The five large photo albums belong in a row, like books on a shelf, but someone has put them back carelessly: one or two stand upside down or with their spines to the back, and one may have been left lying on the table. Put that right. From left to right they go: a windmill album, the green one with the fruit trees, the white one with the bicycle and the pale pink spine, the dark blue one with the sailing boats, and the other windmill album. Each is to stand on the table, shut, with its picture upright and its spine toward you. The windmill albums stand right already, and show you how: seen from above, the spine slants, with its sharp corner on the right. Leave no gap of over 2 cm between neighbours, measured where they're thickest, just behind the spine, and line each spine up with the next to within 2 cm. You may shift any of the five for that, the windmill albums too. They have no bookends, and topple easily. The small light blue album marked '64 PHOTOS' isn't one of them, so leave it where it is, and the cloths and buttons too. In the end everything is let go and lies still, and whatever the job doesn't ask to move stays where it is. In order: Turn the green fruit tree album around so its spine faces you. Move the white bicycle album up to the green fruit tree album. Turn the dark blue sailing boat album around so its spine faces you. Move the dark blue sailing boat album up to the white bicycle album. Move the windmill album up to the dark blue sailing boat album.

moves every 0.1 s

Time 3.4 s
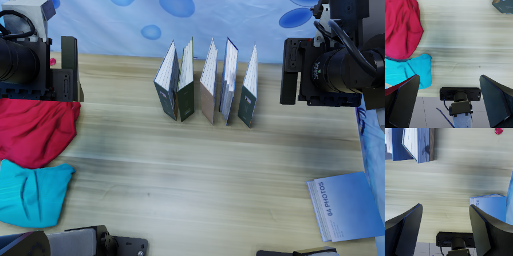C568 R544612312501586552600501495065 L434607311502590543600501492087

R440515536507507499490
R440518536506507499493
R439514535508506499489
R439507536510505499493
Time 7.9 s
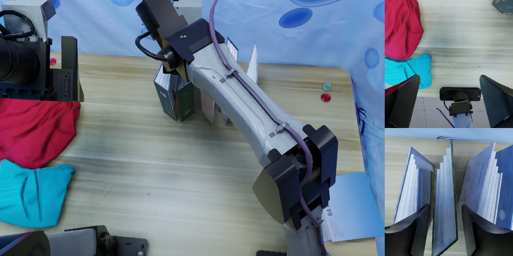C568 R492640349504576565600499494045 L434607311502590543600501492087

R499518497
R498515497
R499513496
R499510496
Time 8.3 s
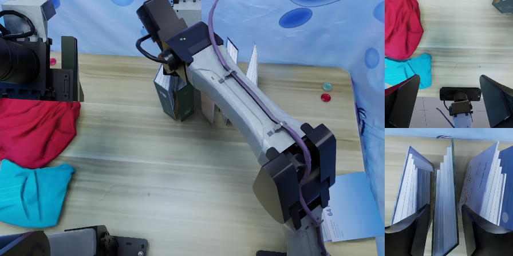C568 R492641349504576565600499494044 L434607311502590543600501492087

R499510496
R500510496
R500510495497499500500
R500509496497499500460
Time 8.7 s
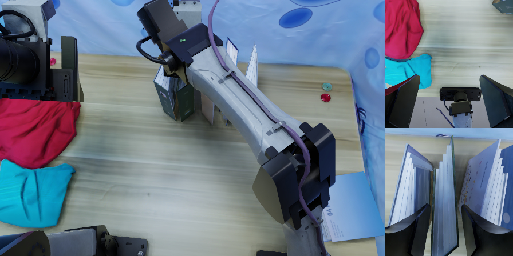C568 R492643349505576564600499494038 L434607311502590543600501492087

R499505497498499501460
R498502498499499501471
R499502498499500501471
R500502498499500500471
R500502498
R500502498
R500502498
R500502498
R500502498
R500502498
R500502498
R500502498
R501500497
R502498495497500499490
R502490495
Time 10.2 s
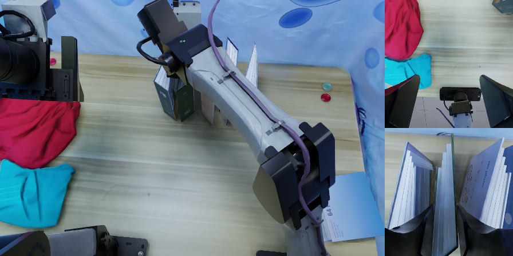C568 R492643348504577564600499495030 L434607311502590543600501492087

R502483495498500498490
R500475492500501499490
R498470491502502500490
R497466485504502501490
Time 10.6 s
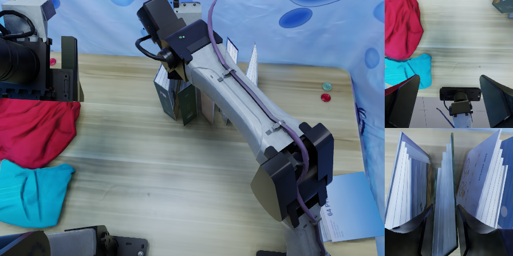C568 R493643346506580560600497495030 L434607311502590543600501492087

R495463479506502502490
R493459470507502502490
R495455461507502502490
R496450458507503503490
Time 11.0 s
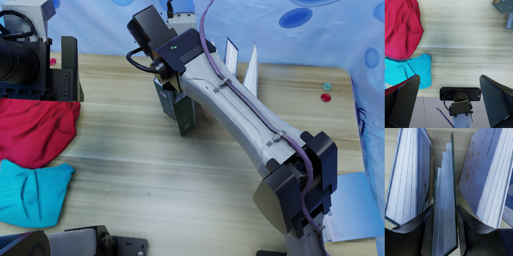C568 R490642336505582557600496496030 L434607311502590543600501492087

R500447460509504503490
R503448462509505502490
R504451462509505501490
R504453462509505501490
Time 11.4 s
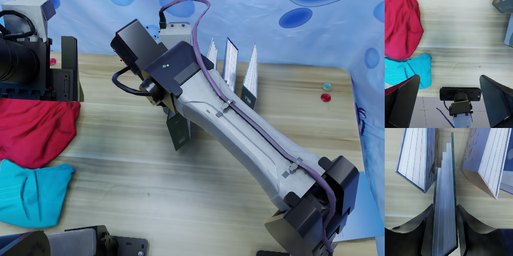C568 R487635324505581558600497496030 L434607311502590543600501492087

R505455460508504501490
R505455461508504501490 L506499505503498494493
R505454461508504502490 L512498511506496489493
R503453465509504507490 L521498518510492480490
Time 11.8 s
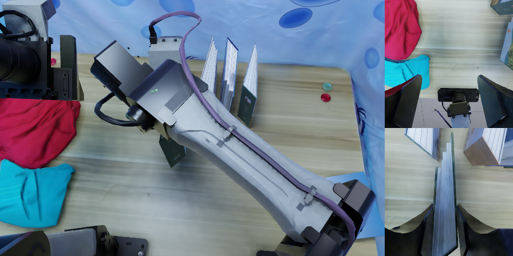C568 R484629311504581558600497497030 L435608312504590544600498494079

R501453468509503511490 L527496523514489472493
R505452477508502521490 L531493524516487467491
R508453484507501529490 L534487525519486465495
R512455491505500537490 L536483522519488463500
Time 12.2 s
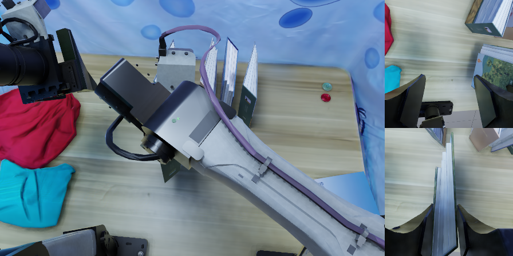C568 R487624302493582557599511497030 L442612317521583552596471508070

R511453499506500544490 L535482520518490462500
R510453503506500546490 L534479517516492460500
R505453503506499547490 L533476514515494460500
R501453503507497548490 L533474509514497459500
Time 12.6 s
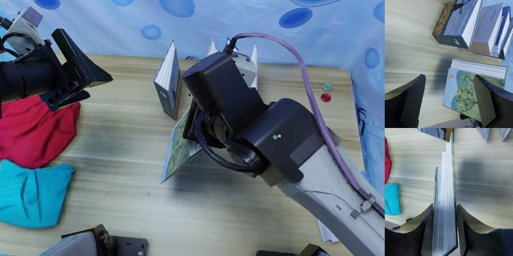C568 R498622301469577555590543490030 L450613320539568562578440516070

R500452504508496549490 L533472504513499459500
R502450504509496549490 L532471495512502459500
R502446504510495549490 L530470489511505459500
R503443507512494549490 L528471480509508460500
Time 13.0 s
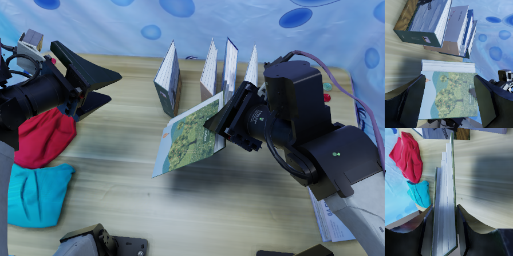C568 R506623302446563555566573481030 L457613319558546567549415517070

R504442508513494548490 L527472474507511461500
R507443512515493547490 L525475466505514463500
R510444513516493545490 L522479460504516465500
R513449514516494541490 L522484463503515471500
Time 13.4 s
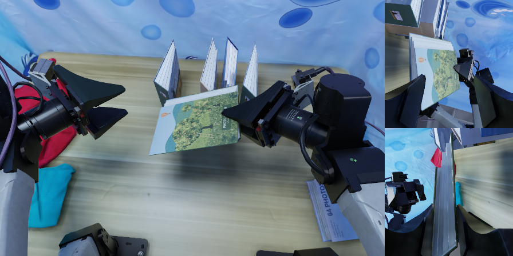C568 R514623307430538560530592476030 L463614310574524563516403517070

R514453513515494537490 L522487468503514476500
R510462510513494529490 L526490481504510483500
R507468507511495521490 L529492492505507489500
R501468501511495512490 L529492495505508494500
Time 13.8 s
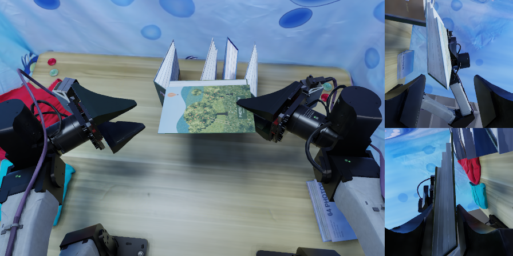C568 R520623312424519562504597475030 L471616305582511556500402520070

R498468499511496506490 L521492498504505498500
R497470498511496503490 L510493500504502500500
R497473498510497502490 L505496501
R498474498509497502490 L502496501
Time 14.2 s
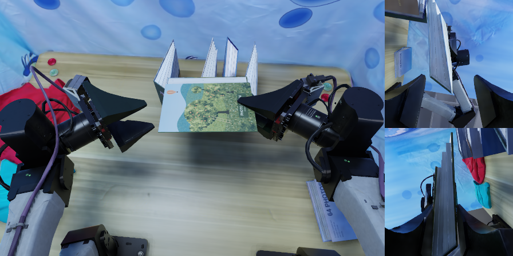C568 R520622312423516562502597477030 L474616305584510554500402518070

R498475498509497502490 L502496500
R498475498509497502490 L502496500
R498475499509497502490 L502496500
R498477499508498502490 L501497500
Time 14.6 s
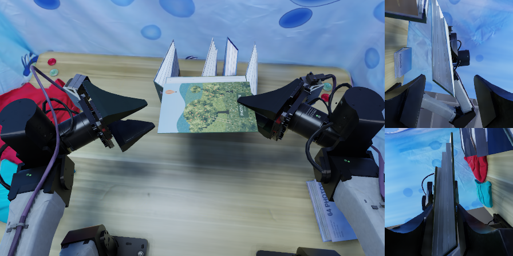C568 R519620312422514561501598479030 L475615305584509554500401517070

R499480500507499501490 L500498500
R500483500506499500490
R500486501505500500490
R500489501504500500490
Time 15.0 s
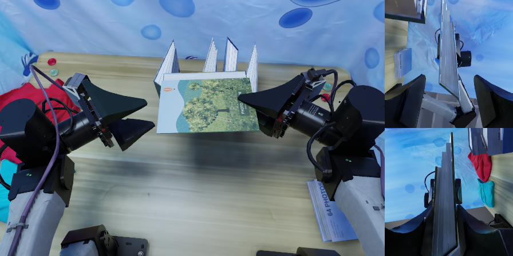C568 R519616311421510560500599484030 L475615305584509554500401516070

R500495501
hold
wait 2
L504500502
L508500504
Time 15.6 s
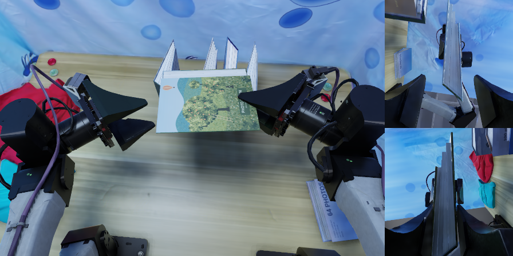C568 R519615312421509560500599485030 L475615305584509553500401516070

L516500510
L518500514
L514498514
L511496514502496500500
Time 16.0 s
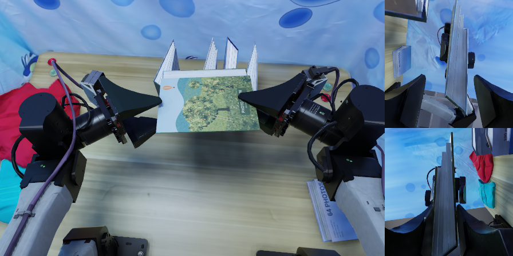C568 R519615312421509560500599485030 L481617307586510551500402519070

L509494514503496500500
L510493513503496500500
L508493513503496500500
L506491512504497500500
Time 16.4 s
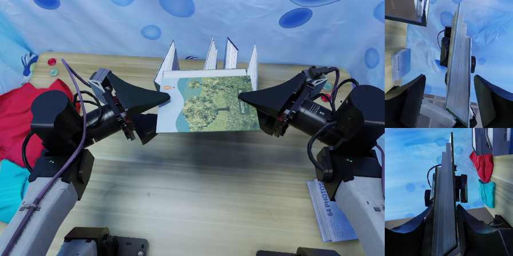C568 R519615312421509560500599485030 L485618309585511552500402519070

L505491511504497499500
L506490511504497499500
L507488510504498500500
L505489509504498500500
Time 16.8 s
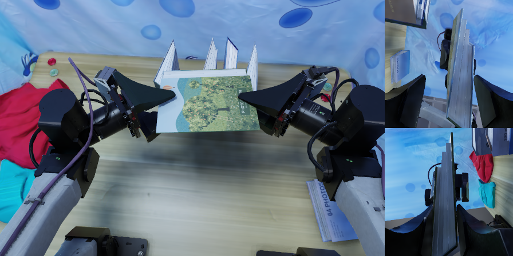C568 R519615312421509560500599485030 L487618311585510552500402520070

L502489508504498500500
L500488507505498500500
L500487506505498500500
L500487505505498500500
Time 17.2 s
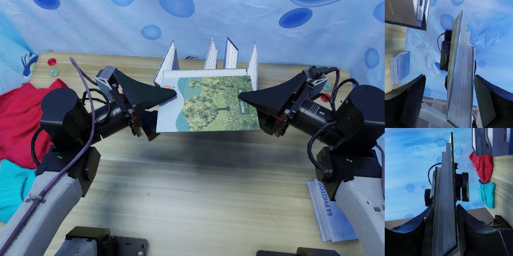C568 R519615312421509561500599485030 L487618311584510553500402519070

L500488505504499500460
L500489504504499500460
L500493502503499500460
L500499500500500500468
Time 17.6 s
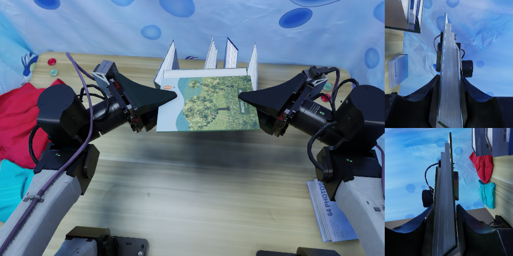C568 R519615312421509561500599485028 L487615313584508554499401516026

R500500500500500500472 L500501500500500500473
R500500500500500499474 L500501500500500500475
R500500500500500499474 L500501500500500500475
R500500500500500499474 L500501500500500500475
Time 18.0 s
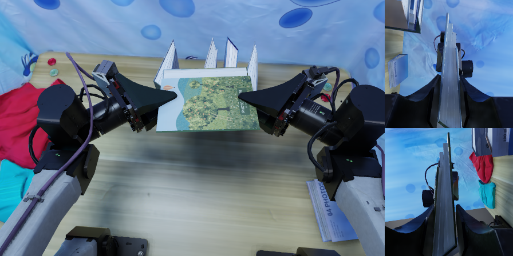C568 R519615312421509561500599485028 L487615313584508554499401516025

hold
hold
hold
hold
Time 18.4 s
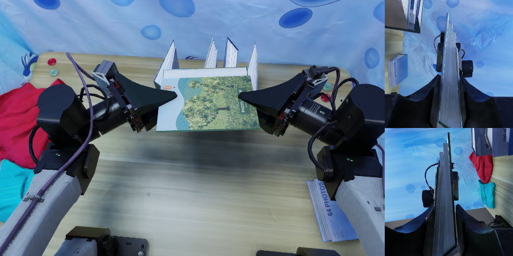C568 R519615312421510561501599485028 L487615313584508554499401517025

hold
R501501499500500500534
R500501499500500500534
R500501499500500500529
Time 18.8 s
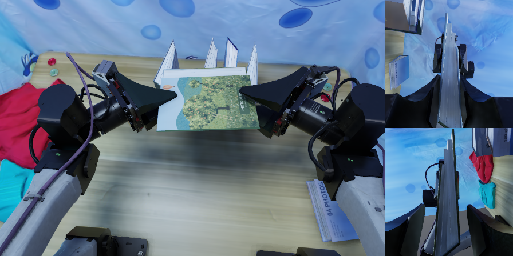C568 R519615312421510561501599485060 L487616313583509554500401516026

hold
R500503500 L500499498
R500503500 L500499498
R500503500 L500499498
R505504495499498500500 L500499498
R509506490498497500500 L500499498
R520508487499498497495 L500502498499501500490
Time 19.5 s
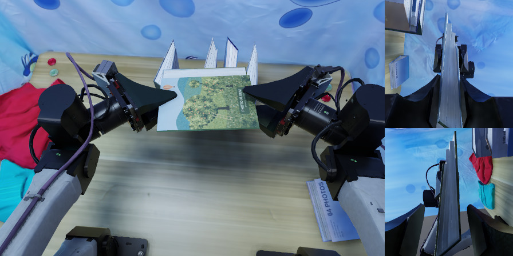C568 R522615312422510562501599486060 L487616313583509554500401516026

R527510485499499494495 L500505497498501501490
R529512492502502486489 L500511493497502507490
R527511500505504480492 L499517489496503513490
R522510506508504474493 L498517482497505523490
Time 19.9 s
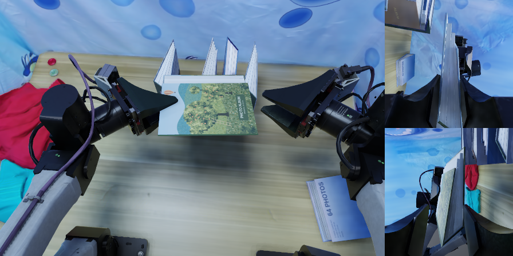C568 R532615312428517567515599491048 L487620312583516553507402519026

R521513510509506470500 L496511477500507530490
R522516508507506467500 L494506476504508535490
R524518506505506465500 L493511473504508538490
R527519501503504464500 L491521473502508540490
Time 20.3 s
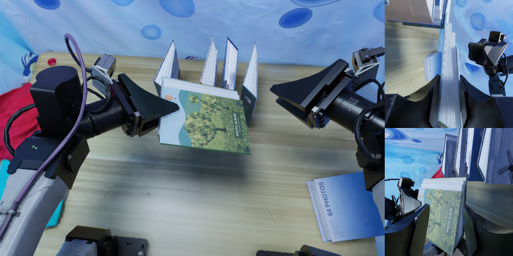C568 R538615315439529574545589501046 L487619308578537550538408509026

R528520497502502463500 L490526473501507541490
R529520491500500463500 L488529479501506541490
R529519487498498463500 L484539482498504543490
R530518482496495463500 L481546488496502545490
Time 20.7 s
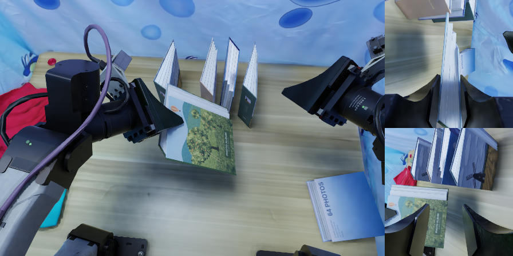C568 R545617315453545576574567506046 L487624303564560548569428499026

R530516478495493463500 L483536495499504544490
R530516474493491464500 L485525500502505542490
R529516470491490465500 L485520504504505541490
R528513467489488466500 L485518505505505540490
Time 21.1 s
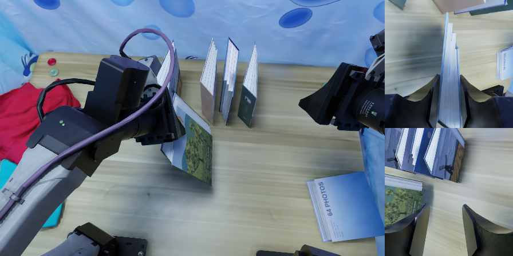C568 R554616309467560573592537512046 L488633303540579546591459491026

R528511464488487467500 L486517505505505539490
R527508465488487469500 L488514506504506534490
R525508467487488471500 L491510507503506529490
R518507475489491479500 L492505515502504521490
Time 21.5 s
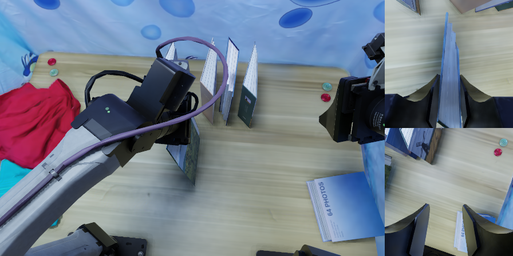C568 R561614301480571567597507521046 L489638305521586547597486482026

R512506482492494486500 L494501521500504514490
R507508488493496493500 L494498530500502510490
R504508492494498497500 L495497534499502507490
R501506494495499499500 L492497530499500506490
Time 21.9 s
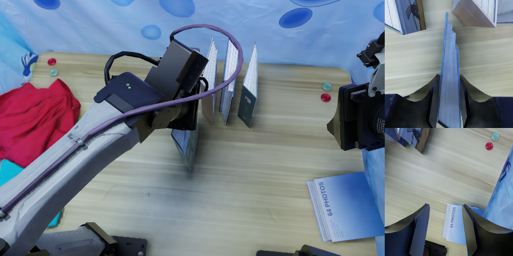C568 R563614299484575564597499525046 L491639314516587548598493481026

R500506496496499500500 L492496523499500505490
R500506496496499500500 L494496512499501504490
R500505496496500500500 L494495506499501503490
R500505497496500501500 L494497502499501503490
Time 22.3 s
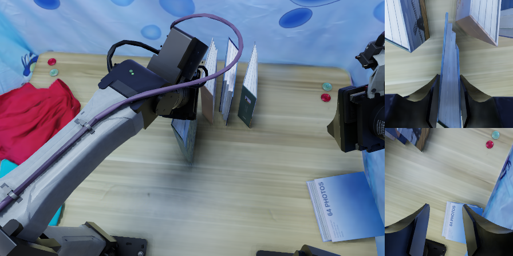C568 R563615298484576563597499526046 L491639318515586548598494481026

R500504499 L493497501498501503490
R500503500 L494497501498501503490
L493497501498501503490
L494499500498501503490
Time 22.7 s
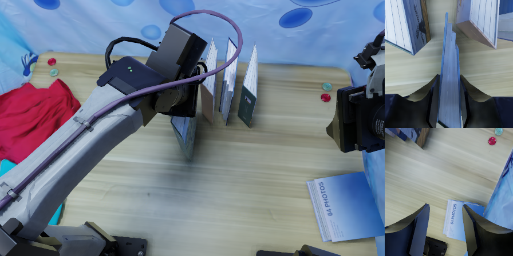C568 R563616298483577561597501526046 L491637319515586549598494481026

L494502497498501503490
L495504495497500503490
L497503496
L499502498
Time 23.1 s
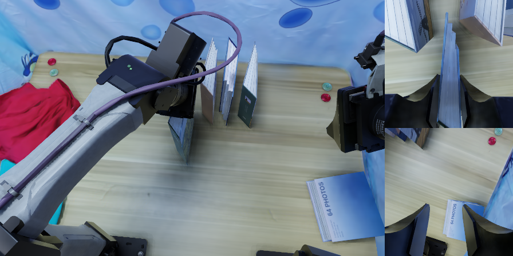C568 R563616298483577561597501526046 L489638318513588547598496480026

hold
hold
L501498501
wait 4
L500500504
L501500508501499500490
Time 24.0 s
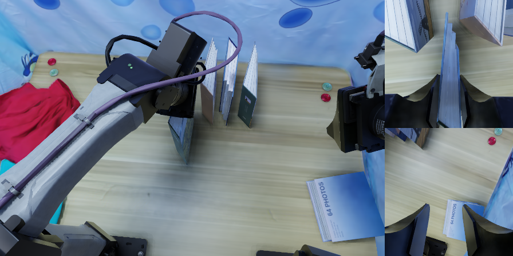C568 R563616298483577561597501526046 L490638319513588547598496480026

L501500516502498500490
L501500523502498500490
L501500530502498500490
L502499535
